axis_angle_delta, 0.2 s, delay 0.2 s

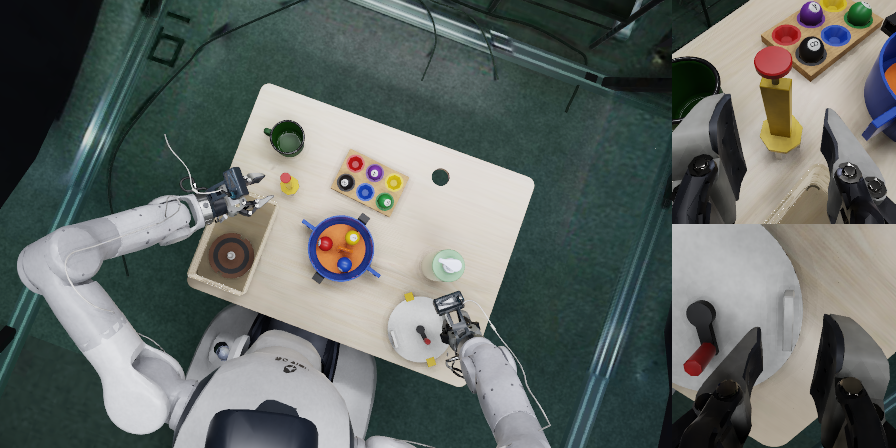R 313 -333 90, 27 22 -94, 63 -78 0, 29. L 464 211 169, 64 -70 -32, -74 -67 0, 46. Camera 334 -13 1535, 8 3 -100, 34 -94 0

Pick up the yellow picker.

right position: -0.3 -0.2 0.4; rotation: -0.24 0.78 -0.58 0.7; gripper: 3.0
left position: -0.1 0.0 -0.2; rotation: -0.11 0.93 0.35 0.3; gripper: 4.7
